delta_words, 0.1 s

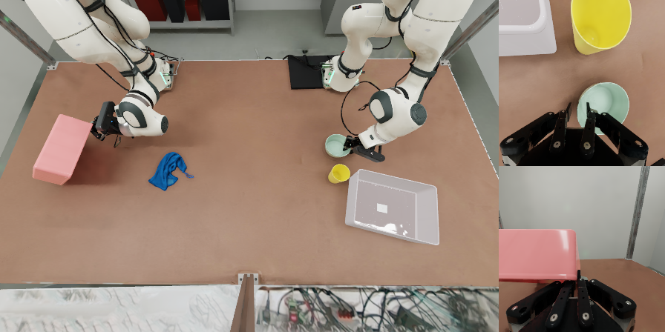R -701 752 455, -99 11 7, 7 -3 100, 6. L 464 904 403, -19 98 8, -91 -21 35, 35. Camera 941, -1 94 34, 100 2 0

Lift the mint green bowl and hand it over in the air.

R right 2 up 2 away 7 tipaway 1 tipright 1 close 6 L down 2 away 1 tipaway 0 open 1
